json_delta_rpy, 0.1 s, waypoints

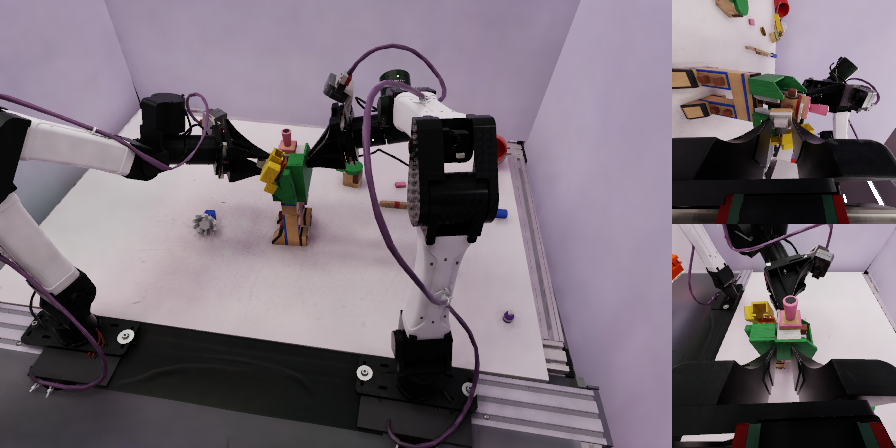R 320 -71 225, -9 97 -21, 100 8 -3, 24. L 318 29 203, 46 -85 -23, 7 -23 97, 31. Camera -346 -219 727, 70 11 -71, 15 -99 0

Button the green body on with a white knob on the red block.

{"right": {"position": {"x": 1.5, "y": -2.8, "z": -0.3}, "rotation": {"roll": 0.1, "pitch": 0.3, "yaw": -0.2}}, "left": {"position": {"x": -1.0, "y": 4.0, "z": 13.2}, "rotation": {"roll": -1.6, "pitch": -1.5, "yaw": -0.4}, "grip": 0.21}}
